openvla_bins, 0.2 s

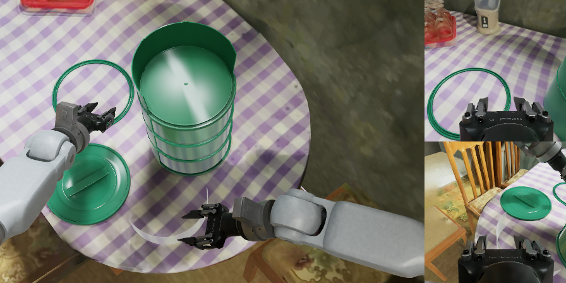R -65 193 1185, -76 16 63, 15 -90 42, 49. L -278 -91 1388, 22 -40 89, 96 24 -13, 50. Camera 1317, 0 -42 -91

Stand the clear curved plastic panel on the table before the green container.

done
